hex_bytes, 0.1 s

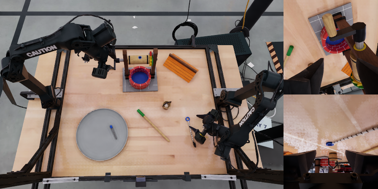R 289 896 197, -61 64 46, -61 0 -80, 69. L -116 688 416, 39 91 14, 23 -24 94, 41. Camera 933, 2 93 36, 100 -2 0

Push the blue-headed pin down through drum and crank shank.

8008008008008008001F67FE80E8008058097F378C
